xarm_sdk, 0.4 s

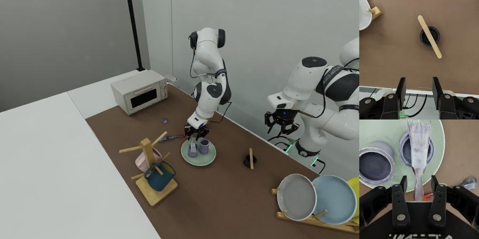R 522 -48 85, 11 -18 -98, 78 -60 20, 46. L 307 268 231, 0 0 -100, 8 -100 0, 39. Camera 993 370 787, -49 -56 -66, -75 66 0
right.set_servo_cartesian([522.2, -48.3, 84.7, 168.3, 4.2, 51.6])
right.set_gripper_position(443)
left.set_servo_cartesian([307.3, 267.9, 231.0, -179.9, 0.1, 4.7])
left.set_gripper_position(383)

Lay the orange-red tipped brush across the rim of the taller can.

right.set_servo_cartesian([519.7, -76.1, 135.7, 170.9, 1.8, 30.6])
right.set_gripper_position(442)
left.set_servo_cartesian([307.3, 268.2, 231.0, -179.8, 0.1, 4.7])
left.set_gripper_position(389)
